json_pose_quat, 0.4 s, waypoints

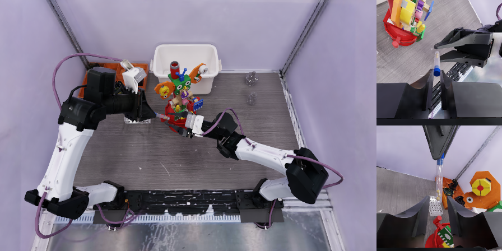R 231 67 307, 20 96 18, 83 -26 50, 33. L 222 126 366, 44 -71 -55, -60 -69 40, 11. Camera -171 7 968, 49 -1 -87, -1 -100 0
{"right": {"position": [0.231, 0.067, 0.307], "rotation": [0.312, -0.374, -0.521, -0.701], "gripper": 0.033}, "left": {"position": [0.222, 0.126, 0.366], "rotation": [0.325, 0.852, -0.222, 0.346], "gripper": 0.011}}

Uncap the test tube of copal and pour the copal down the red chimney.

{"right": {"position": [0.231, 0.075, 0.315], "rotation": [0.311, -0.372, -0.521, -0.702], "gripper": 0.032}, "left": {"rotation": [0.326, 0.851, -0.223, 0.346], "gripper": 0.000}}
